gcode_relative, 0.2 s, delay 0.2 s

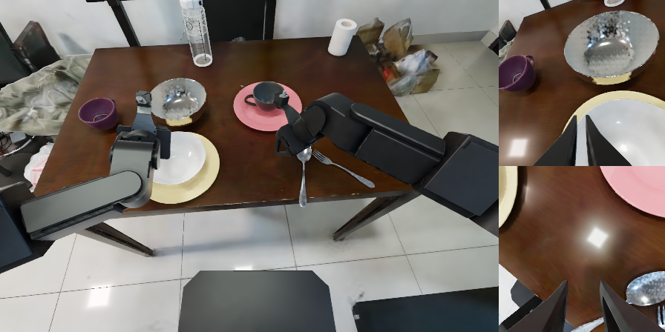R 541 -61 74, 12 38 -92, 60 -76 -23, 33. L 563 266 117, 79 23 -57, 8 -96 -27, 9. Base. Camera 218 26 548, 50 0 -87, 0 -100 0

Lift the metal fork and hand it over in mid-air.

T1 G91 G1 X-1.9 Y-17.8 Z-1.1 A-1.3 B-1.0 C1.9 S34.4
T2 G91 G1 X-13.1 Y-19.2 Z1.3 A3.0 B-2.7 C-3.6 S8.1
